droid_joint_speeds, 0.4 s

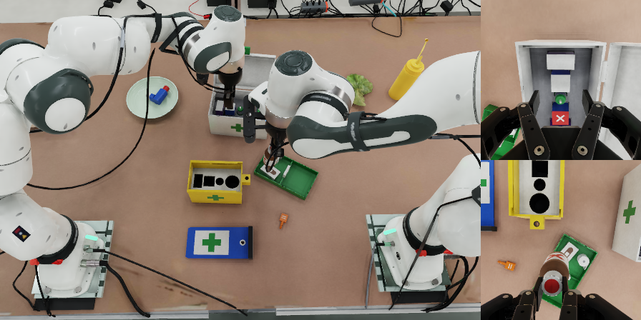R joints 58 -10 5 -137 0 128 -25, 214 -99 231, 0 2 -100, 100 -4 0, 26. L joints -37 31 -12 -95 7 125 -134, 454 24 144, -1 0 -100, 99 -14 -1, 64. Camera -231 7 1070, 44 -1 -90, -3 -100 0

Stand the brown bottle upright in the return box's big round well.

[0.07, 0.27, 0.08, 0.32, -0.03, -0.08, 0.16, 1.00, 0.00, 0.00, 0.00, 0.00, 0.00, 0.00, 0.00, 0.28]
